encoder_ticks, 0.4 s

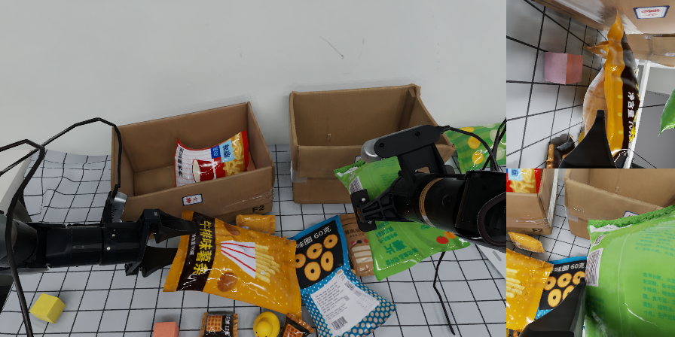R joints 36 86 -48 -49 26 58, 346 -144 225, 68 6 -73, 22 -97 12, 93. L joints 14 115 -45 -84 64 62, 342 183 123, 31 -84 -45, 15 -42 89, 66. Camera 10 50 649, 68 1 -73, -2 -100 -3
2461,3028,1497,1492,2347,2706,93,2206,3352,1534,1089,2771,2756,66

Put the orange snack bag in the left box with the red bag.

2461,3028,1497,1492,2347,2706,91,2191,3309,1549,1103,2762,2709,52
